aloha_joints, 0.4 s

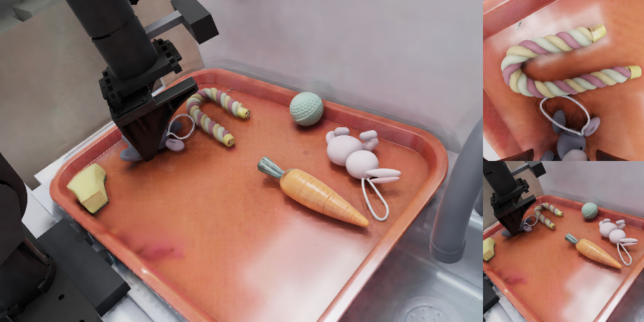R joints 19 90 46 -42 4 42, 205 90 27, 9 -5 -99, -39 -92 1, 74. Camera 45 -373 347, 41 63 -66, 69 -69 -24
[0.338, 1.580, 0.807, -0.729, 0.077, 0.739, 1.00]

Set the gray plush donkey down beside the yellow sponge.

[0.337, 1.584, 0.801, -0.724, 0.078, 0.723, 1.00]
